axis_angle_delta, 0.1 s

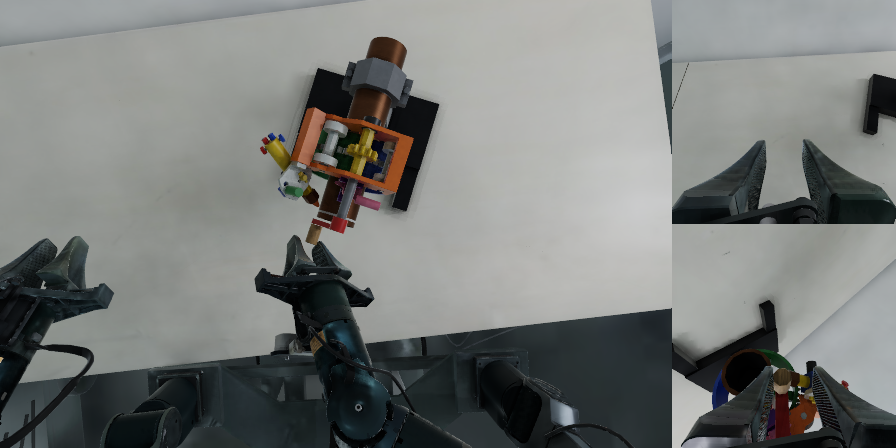R 273 30 222, 70 26 -67, 27 77 58, 36. L 291 316 292, 74 3 -67, 4 -100 -1, 34. Camera 296 -17 696, 2 1 -100, -5 -100 -1

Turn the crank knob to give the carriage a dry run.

right position: -1.0 0.0 0.3; rotation: 0.51 0.86 -0.02 0.6
left position: 0.0 0.0 0.0; rotation: -0.77 -0.38 0.51 0.1; gripper: 3.4
